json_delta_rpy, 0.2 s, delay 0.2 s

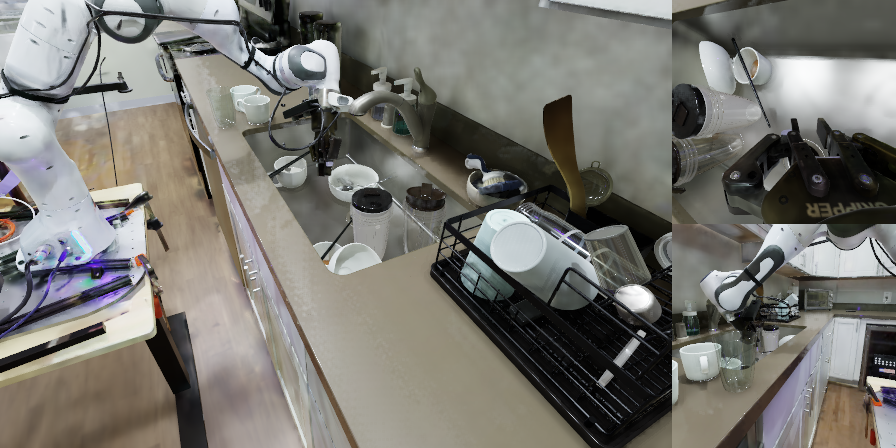R 639 -131 -24, -25 -52 -82, -23 85 -48, 30. Camera 298 -952 499, 33 71 -62, 91 -42 0

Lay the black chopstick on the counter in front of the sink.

{"arm": {"position": {"x": 1.3, "y": -16.3, "z": -7.7}, "rotation": {"roll": -0.9, "pitch": 0.8, "yaw": 3.2}}}
